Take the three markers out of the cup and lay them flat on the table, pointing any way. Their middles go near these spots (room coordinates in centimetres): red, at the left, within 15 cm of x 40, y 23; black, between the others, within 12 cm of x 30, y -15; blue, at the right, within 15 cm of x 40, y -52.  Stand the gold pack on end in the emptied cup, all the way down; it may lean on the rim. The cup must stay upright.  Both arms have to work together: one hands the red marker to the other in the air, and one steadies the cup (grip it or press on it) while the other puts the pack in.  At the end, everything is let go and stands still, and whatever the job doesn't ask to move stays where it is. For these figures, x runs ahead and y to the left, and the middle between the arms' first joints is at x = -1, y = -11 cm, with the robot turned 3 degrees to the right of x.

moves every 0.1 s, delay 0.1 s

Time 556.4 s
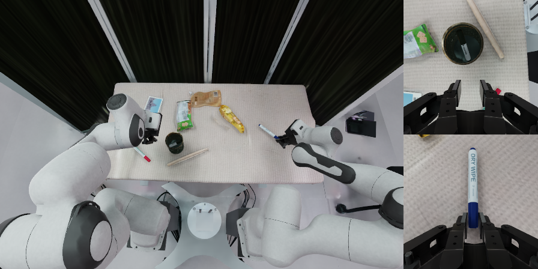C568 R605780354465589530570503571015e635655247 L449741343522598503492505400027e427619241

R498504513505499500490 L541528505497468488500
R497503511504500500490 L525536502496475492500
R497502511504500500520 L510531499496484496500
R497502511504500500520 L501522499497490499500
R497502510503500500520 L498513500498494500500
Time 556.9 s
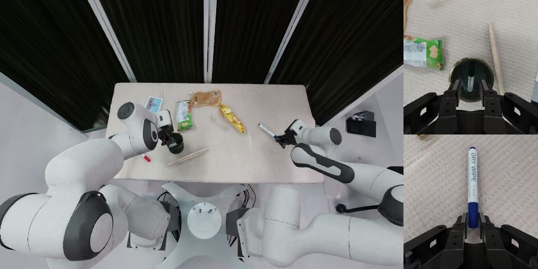C568 R605781355465589531570502572020e635656248 L463747345533594510525501403027e427617248

R498501511503500500511 L499508500499496499500
R497500510503500501500 L500506500499497499500
R498500508 L500506500
R498500505 L499506499
R499500502 L499506499
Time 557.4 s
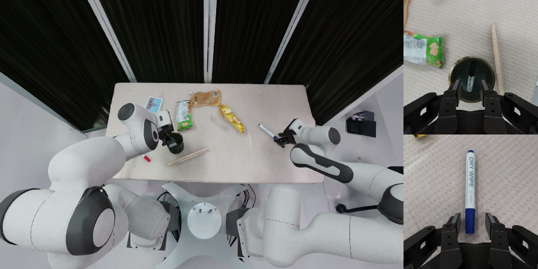C568 R604781358465588533569500572036e636658249 L463748345533594510529500404027e428617250

L499505499
L500503499
R501499499
R502490498
R503482497
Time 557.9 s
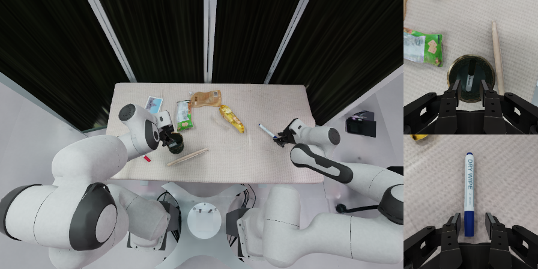C568 R604782358465587534569500572036e637659248 L463750345533594509530499404027e429617252

R504463496499501499500
R504447492497502498500
R495435489493504496500
R485431485489505494500
R461449486485506491536e451435503
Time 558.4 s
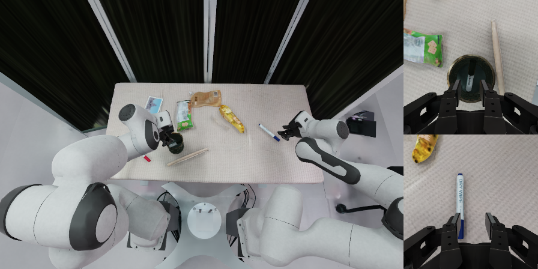C568 R606765363466586537572498570036e634655243 L463750345533594509529500404027e429617252

R441469488482506488536
R424492492480507486534
R417505495479507485522
R419510499479507483509
R423510503481508482500 Le505500498
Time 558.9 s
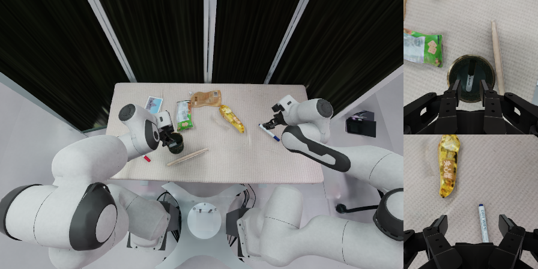C568 R577750368474593525578505562072e620639254 L463750345533594509529500404027e429617252

R433513507482508481500 Le506499498
R440516511484509481500e422473566 L499499500
R460530509485509482500e436489563 L497499500
R475541506486509484500 L498500500
R493540501488508487500
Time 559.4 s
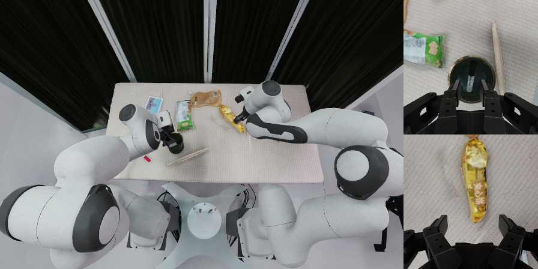C568 R549758373491599508584503554072e601631279 L463750345533594510529500404027e430616251

R505534498490506489500
R510520497494503493500
R509511497496502496500
R507505496497501498500
R505503495497500499500
